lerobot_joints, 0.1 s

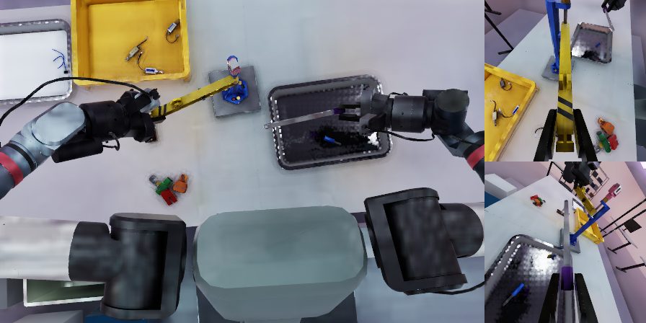R joints -8 -70 16 -96 -141 53 125, 285 -226 183, 22 88 -43, 83 6 56, 18. L joints -27 102 -42 -116 -33 -26 0, 306 240 216, 25 -66 -71, -94 -35 0, 20. Camera 64 52 1138, 11 -1 -99, -8 -100 0
{"right_j1.pos": -7.6, "right_j2.pos": -69.8, "right_j3.pos": 15.8, "right_j4.pos": -96.3, "right_j5.pos": -141.3, "right_j6.pos": 53.0, "right_j7.pos": 125.1, "right_grip.pos": 39, "left_j1.pos": -27.1, "left_j2.pos": 102.3, "left_j3.pos": -41.9, "left_j4.pos": -116.2, "left_j5.pos": -32.8, "left_j6.pos": -26.3, "left_j7.pos": -0.1, "left_grip.pos": 44}

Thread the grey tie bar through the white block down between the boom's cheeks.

{"right_j1.pos": -16.9, "right_j2.pos": -65.6, "right_j3.pos": 15.2, "right_j4.pos": -92.7, "right_j5.pos": -140.4, "right_j6.pos": 55.4, "right_j7.pos": 121.2, "right_grip.pos": 0, "left_j1.pos": -27.1, "left_j2.pos": 102.3, "left_j3.pos": -41.9, "left_j4.pos": -116.2, "left_j5.pos": -32.8, "left_j6.pos": -26.3, "left_j7.pos": -0.1, "left_grip.pos": 0}
